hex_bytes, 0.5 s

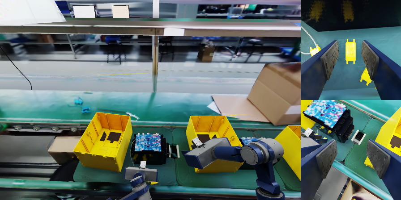R 176 600 343, -29 81 51, 87 0 49, 49. L -37 834 354, 4 87 49, 100 1 -9, 37. Base. Camera 854, 0 65 76, 100 0 0

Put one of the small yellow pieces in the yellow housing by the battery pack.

8008008008008008007097F680A825800800800949800800800
